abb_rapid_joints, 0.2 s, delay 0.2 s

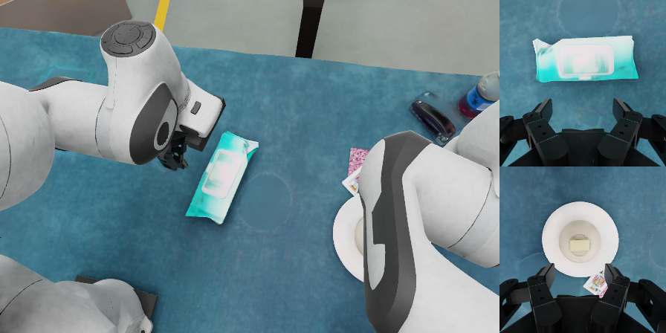R joints -22 -38 24 -166 18 126 122, 299 -256 196, -6 0 -100, 3 100 0, 63. L joints -13 -14 1 -163 -13 149 55, 348 161 130, -2 -12 -99, -98 18 -1, 76. Camera 81 -21 891, 31 8 -95, 24 -97 0
T_ROB_R: MoveAbsJ [-22.4,-37.8,23.6,-166.2,17.6,125.8,121.7], vmax, fine, tool0;
T_ROB_R: g_MoveTo 63.2;
T_ROB_L: MoveAbsJ [-13.2,-14.1,0.9,-163.3,-13.3,149.2,54.6], vmax, fine, tool0;
T_ROB_L: g_MoveTo 76.2;

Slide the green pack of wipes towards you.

T_ROB_R: MoveAbsJ [-22.4,-37.9,23.6,-166.2,17.6,125.6,121.7], vmax, fine, tool0;
T_ROB_R: g_MoveTo 63.4;
T_ROB_L: MoveAbsJ [-12.3,-16.2,0.5,-164.3,-10.4,148.0,51.9], vmax, fine, tool0;
T_ROB_L: g_MoveTo 76.4;
